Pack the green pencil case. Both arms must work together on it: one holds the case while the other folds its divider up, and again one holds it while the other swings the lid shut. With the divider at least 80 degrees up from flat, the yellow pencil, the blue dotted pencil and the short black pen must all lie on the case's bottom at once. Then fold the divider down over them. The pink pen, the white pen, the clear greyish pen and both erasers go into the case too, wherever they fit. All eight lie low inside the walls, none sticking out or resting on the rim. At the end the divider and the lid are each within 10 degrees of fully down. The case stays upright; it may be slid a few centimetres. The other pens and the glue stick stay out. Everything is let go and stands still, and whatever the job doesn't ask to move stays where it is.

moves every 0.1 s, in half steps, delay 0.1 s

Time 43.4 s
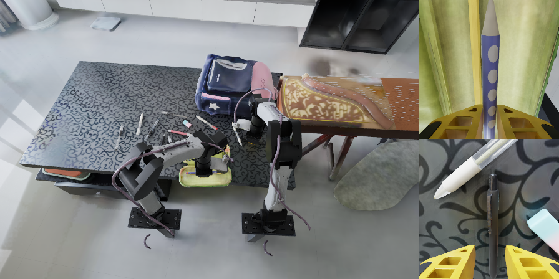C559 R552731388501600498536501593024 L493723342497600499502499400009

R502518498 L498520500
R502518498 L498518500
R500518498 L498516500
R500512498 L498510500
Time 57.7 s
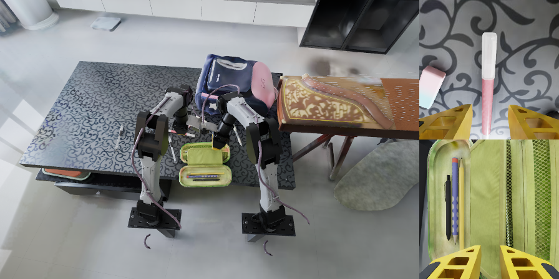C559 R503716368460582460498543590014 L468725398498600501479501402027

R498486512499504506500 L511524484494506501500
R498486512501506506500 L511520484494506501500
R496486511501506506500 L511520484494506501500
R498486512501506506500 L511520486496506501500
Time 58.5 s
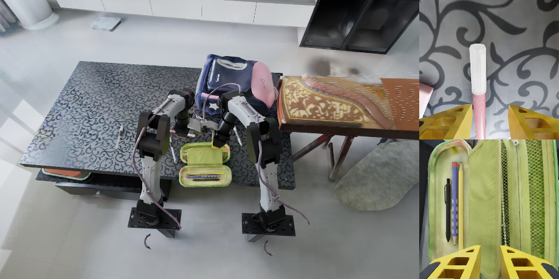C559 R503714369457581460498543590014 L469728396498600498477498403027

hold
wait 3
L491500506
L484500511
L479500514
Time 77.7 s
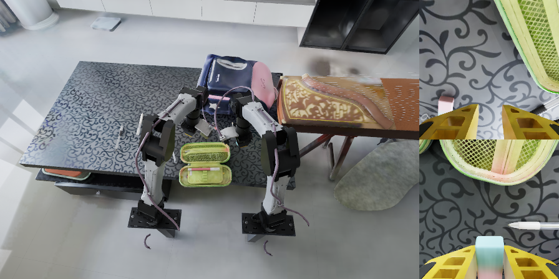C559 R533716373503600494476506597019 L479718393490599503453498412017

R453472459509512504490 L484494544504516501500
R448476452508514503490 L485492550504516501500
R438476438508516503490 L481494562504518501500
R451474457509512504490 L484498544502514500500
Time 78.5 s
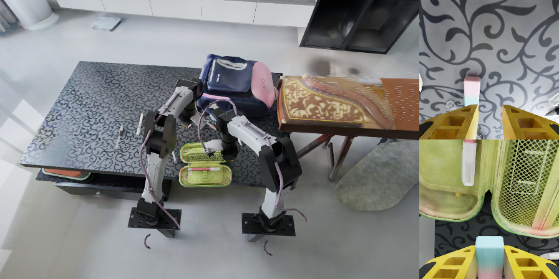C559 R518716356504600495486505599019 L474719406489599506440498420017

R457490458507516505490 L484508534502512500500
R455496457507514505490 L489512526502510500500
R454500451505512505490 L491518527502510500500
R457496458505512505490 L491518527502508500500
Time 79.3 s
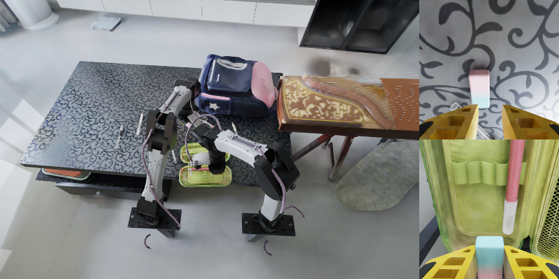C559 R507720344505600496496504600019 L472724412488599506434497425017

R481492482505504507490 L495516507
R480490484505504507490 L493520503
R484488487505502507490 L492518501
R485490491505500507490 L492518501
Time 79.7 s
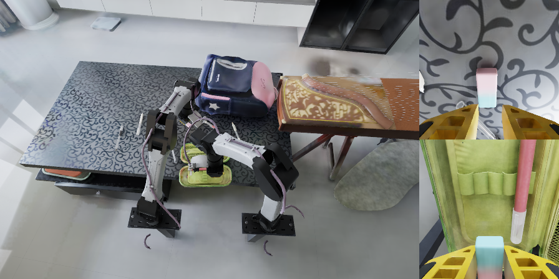C559 R505722342505600497499503600019 L472725413489599509433499426017

R485494491505498507490 L492520501
R485494491505498507490 L492522501
R487492492503498507490 L492518501
R489488494503498505490 L492514501
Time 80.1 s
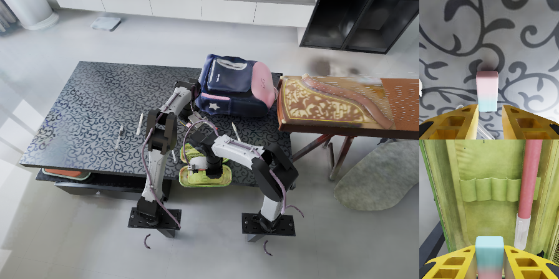C559 R505724341505600497500503600019 L472726413489599509433499426017

R489486496503496507490 L492510501
R489486496503496507490 L494510501
R489486496503496507490 L494510501
R489486496503496505490 L492510501
R491486496503496505490 L494510501
R492486499503498505490 L494508501
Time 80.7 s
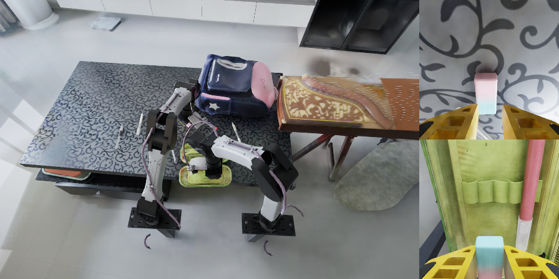C559 R504723341504600498499502600019 L471727413488599508433498425017

R496488501 L498504502
R496494499
hold
hold
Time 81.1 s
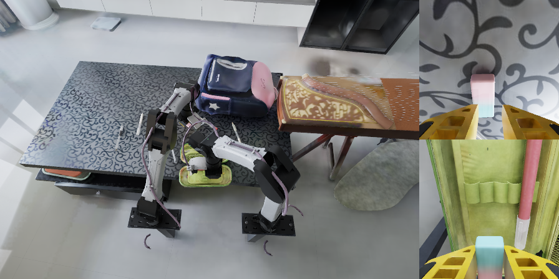C559 R503722341503600499499501600019 L471728413488599507433498426017

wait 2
R498506500 L502504502500500498521
R498512502 L503510505500500498521
R500518500 L503514505500500500510
R505526497 L502518502
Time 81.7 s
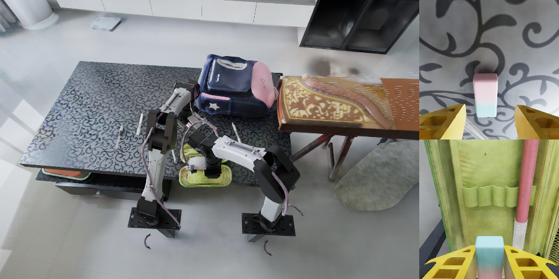C559 R502722341502600500499500600019 L471729413488599508433498426038

R507530493 L502520502
R507530493 L502518500
R507532493 L501518496
R507534493495500495490 L501520494
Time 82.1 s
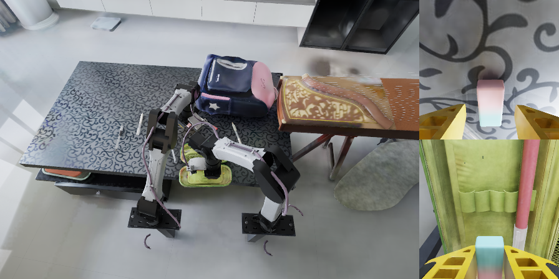C559 R502724342500600501499499600019 L471731414488599509433499426038

R509530494495500495490 L501516494
R510532492495500495490 L501512496
R510536492493500493490 L501506496
R510532492493500493490 L501504496
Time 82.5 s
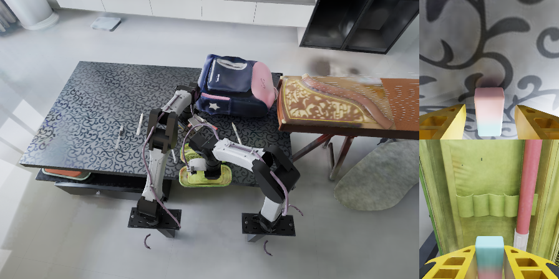C559 R502726342499600502499498600019 L471733414488599508433498426038

R509528494493500493490 L501504496
R509524494495500495490 L501504496
R509522494495500495490
R510522492493500493490
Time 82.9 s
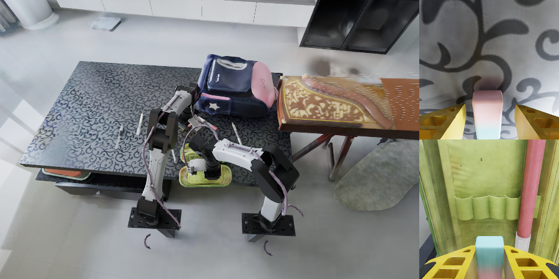C559 R502727342500600502499498600019 L471734414488599508433498426038

R509520494495500493490
R509518494495500495490
R507510495
R502504498
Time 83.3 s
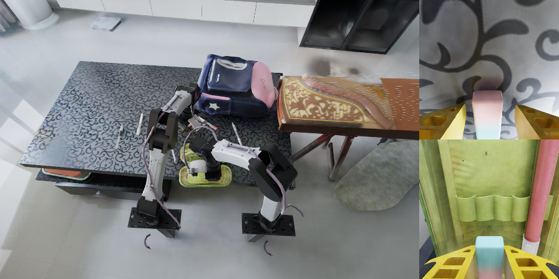C559 R503729341502600499499501600019 L471734414488599508433498426038

hold
hold
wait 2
R490484508505500505514 L500500498500500500463
R483468517508500510506 L500500498500500500462
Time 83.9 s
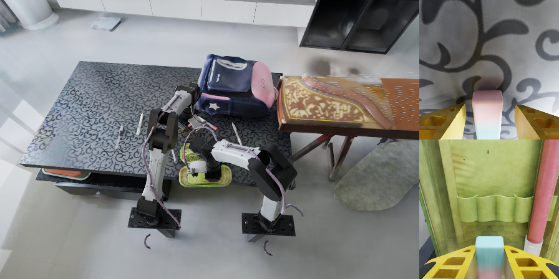C559 R503730341502600499499501600020 L471734414488599508433498426028

R483440515508500510500 L499500496498500500483
R485410516508500510500 L499500494498500500482
R483386515510500512500 L499500496498500500482
R480402519512500512500 L499500496
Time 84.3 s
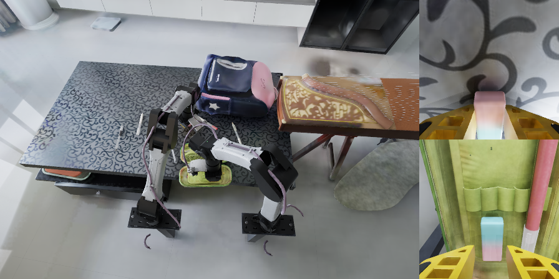C559 R503722340503600498499502600025 L471734415489599509433499426019

R498440536510516510500
R519474550505532505500
R537488564502544500500
R542492573500550498500
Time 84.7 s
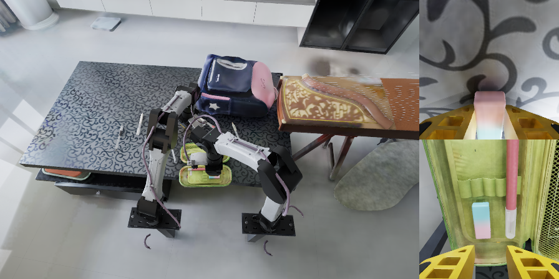C559 R505718344501600500506500600025 L471734415489599509433499426019

R538494572500552498500
R538492570502552500500
R536488572504554501500
R536488572504554501500
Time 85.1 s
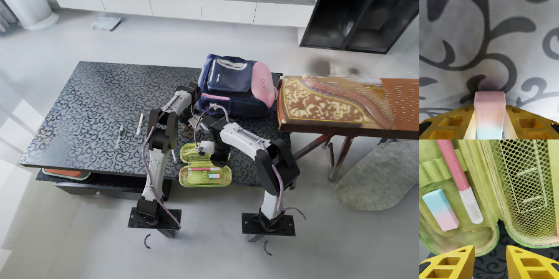C559 R512719354503600497532502595025 L471734415489599509433499426019

R535488574506554501500
R537486576506556501500
R537484576506556501500
R535484575506556501500
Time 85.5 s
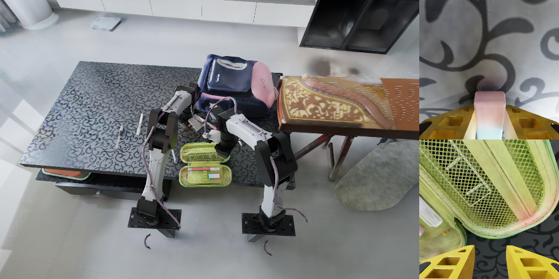C559 R519720365502600496556502583025 L471734414489599509433499426019

R534486571504556501500
R534486569504556501500
R537488574506556501500
R541490579506556501500
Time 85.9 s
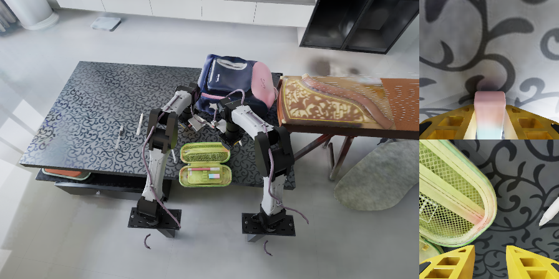C559 R525720376502600496578501562025 L471734414488599509433499426019

R544492581506556501500
R541494577504554501500
R530492556504542501500
R520502544506534501500
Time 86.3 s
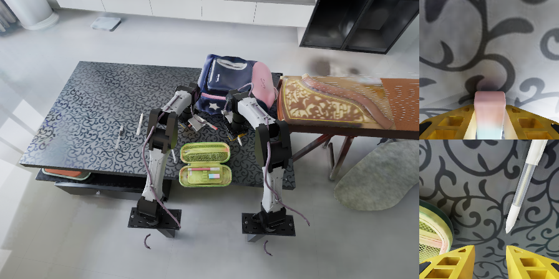C559 R531721386501600496590501543025 L471734414488599509433499426019

R516510537506528501500
R516514535504524499500
R516510535506520499500
R511506530506514499500
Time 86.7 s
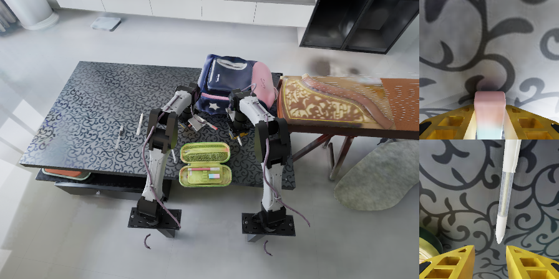C559 R534725389501600494595501531025 L471734414488599509433499426019

R508502526508510499500
R506504523508508499500
R507506518506506499500
R508508512504506499500
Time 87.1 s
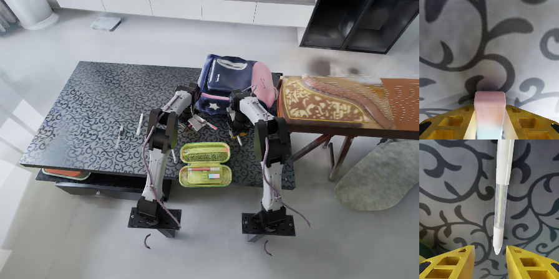C559 R534727391501600496596501529025 L471734414488599509433499426019

R509514506
R512518502
R512514502
R512508502
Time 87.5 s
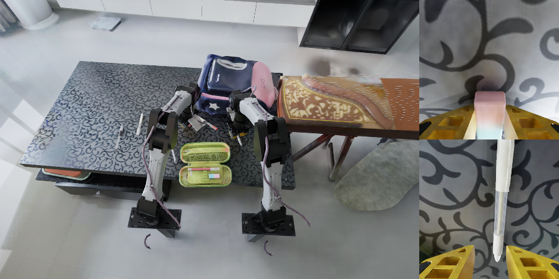C559 R533728392500600498596500528025 L471734414488599509433499426019

R511506504
R511504504
R511504504
R511504504
R509504504
R506502501
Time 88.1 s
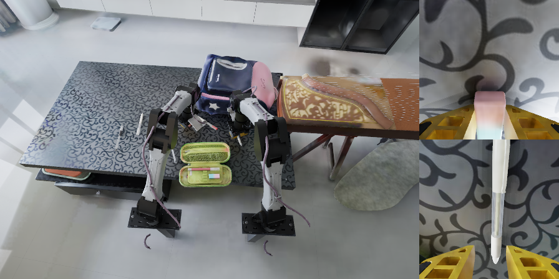C559 R534729392500600497596500527025 L471734414488599509433499426019

hold
hold
hold
R502508500500500500506 L503490509504500499490
R504514503500500500506 L505482517506500499490
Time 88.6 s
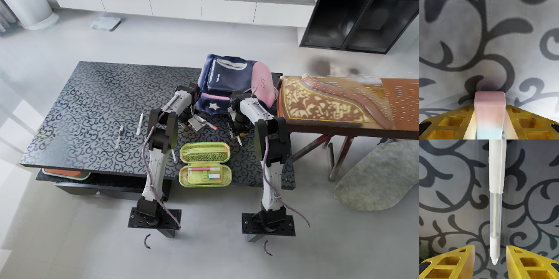C559 R534729392500600497597500526026 L471734414488599509433499426019

R506516501 L505454515506500499490
R506514501 L505424517509500497490
R504512501 L509400528515500497490
R502508500 L509414530515500497490
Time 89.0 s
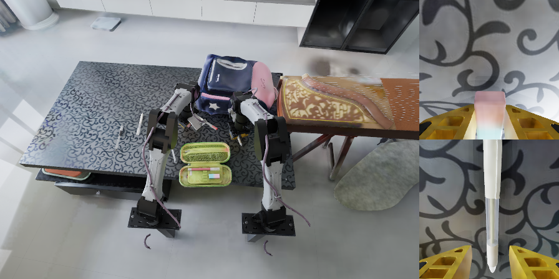C559 R535732393500600498597500525030 L471728412487599504433495426019

R502510498 L515426505515492497490
R502510498 L519438473513484498490
R502512500 L521436449509478497490
R500512500 L529422442514474499490
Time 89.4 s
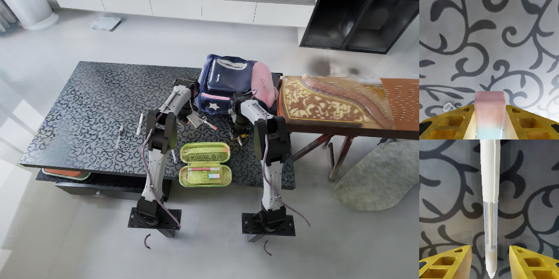C559 R535733393500600498597500525030 L470724409487599502436493423019

R500514498 L538422438517472497490
R500512498 L538430436515472497490
R500508498 L536444435515470497490
L533454433515468497490
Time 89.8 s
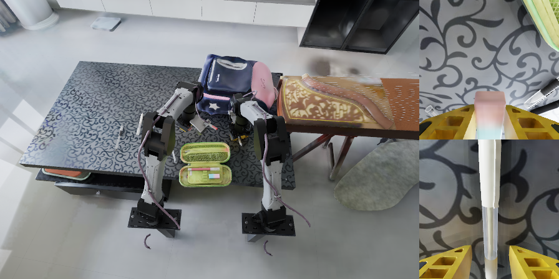C559 R535735393500600497597500525030 L473717396485599500446492416019

L535458433517468497490
L536460433517468497490
L538464434519468497490
L536468435519468495490
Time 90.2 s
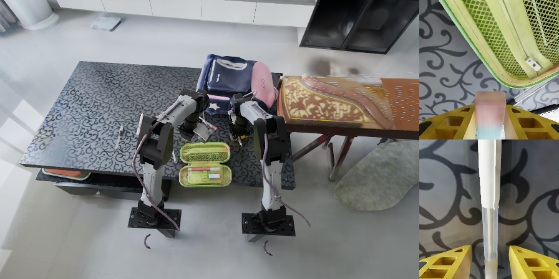C559 R535735393500600497597501525030 L477715382483599497457490410019

L536470435519468495490
L536470435517468495490
L536472435517468495490
L538476434517466495490
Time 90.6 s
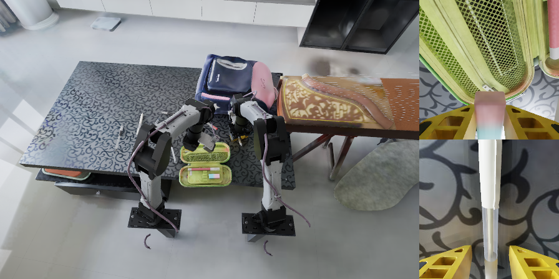C559 R535735393500600497597501525030 L480714368481598496469490405019

L537480431515464495490
L536484433516464493490
L536494435516466493490
L537498442514468490490
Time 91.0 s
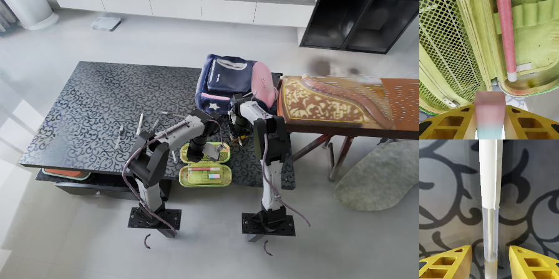C559 R535735393500600497597501526030 L483714355479598496483492402019

L536502450512472490490
L534500459512476488490
L529494475512482488490
L528492483510484488490
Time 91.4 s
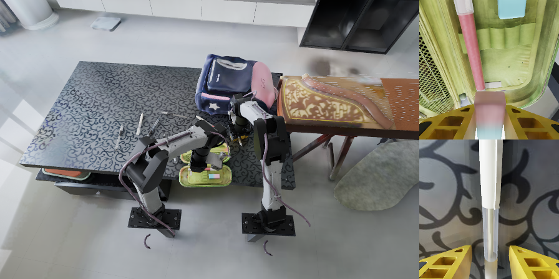C559 R535735393500600497597501526030 L485717346478597495493494400019

L527494487510486488490
L527496487510488490490
L527496487510490490490
L526494491510490488490
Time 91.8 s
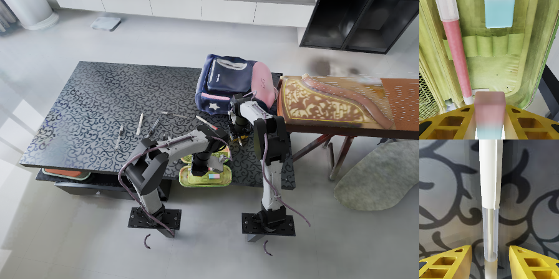C559 R535735393500600497597501526030 L486719342478597495499495400019

L525494494510492488490
L525496496508496487490
L525498496508498487490
L523494498508498489490
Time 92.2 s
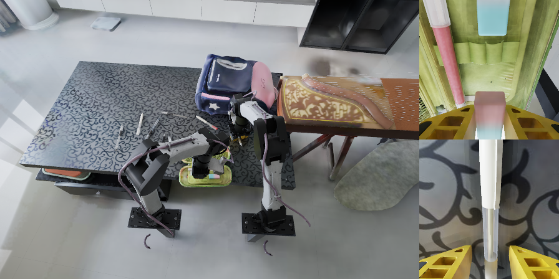C559 R535735393500600497597501526030 L487721341478597495502495400019

L522488500508498489490
L524484504508498487490
L524484504508500487490
L524484504508500489490
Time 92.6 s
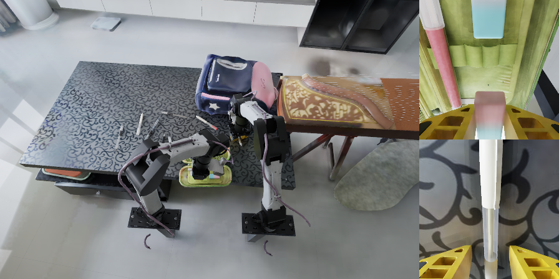C559 R535735393500600497597501526030 L487722340478597495502495400019

L521484506510500490490
L517486505508500491490
L513490504505498493490
L508494503
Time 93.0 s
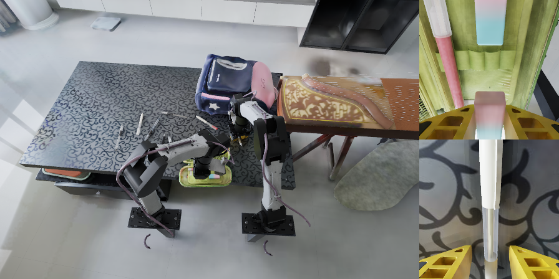C559 R535735393500600497597501526030 L489721340481598498502498400019

L506498503
L506498503
L504498503
L504498503
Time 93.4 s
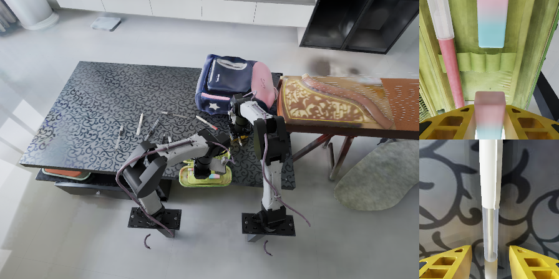C559 R535735393500600497597501526030 L489720340482598498503499400019

L504498503
L504498503
L502498502
L502498502
L502498502
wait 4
R500500500500502500470 L500506500
R500500500500502500470 L500512500
R500500500500502500490 L498518498
R500500500500502500491 L493524495
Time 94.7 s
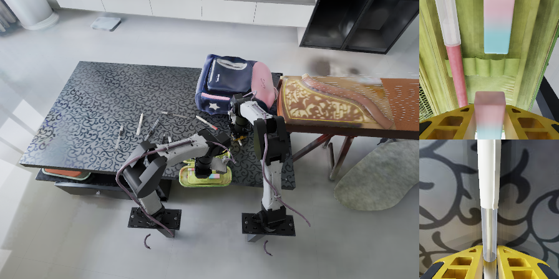C559 R535735393500600497597501526010 L490721342485599500503501400019

R500500500500502500491 L490530490495500505490
L484534487495500507490
L480532484492500509490
L479534484492500511490
